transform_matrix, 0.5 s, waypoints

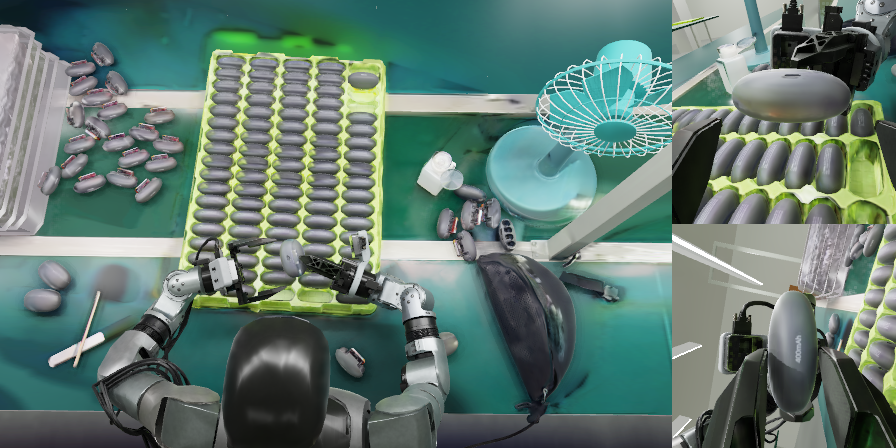R 283 14 118, 29 94 16, 19 10 -98, 26. L 272 66 114, 27 -96 0, -94 -26 -20, 81. Camera 13 -45 1083, 33 0 -94, 5 -100 1
right matrix: 0.937 0.192 0.293 0.283 -0.316 0.105 0.943 0.014 0.150 -0.976 0.159 0.118; gripper: 0.026
left matrix: -0.192 -0.944 0.267 0.272 -0.052 -0.262 -0.964 0.066 0.980 -0.199 0.001 0.114; gripper: 0.081

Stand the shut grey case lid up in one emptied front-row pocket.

right matrix: 0.903 0.406 0.139 0.275 -0.126 -0.059 0.990 0.008 0.410 -0.912 -0.002 0.112; gripper: 0.000
left matrix: 0.272 -0.931 0.244 0.267 -0.147 -0.291 -0.946 0.122 0.951 0.221 -0.216 0.145; gripper: 0.082
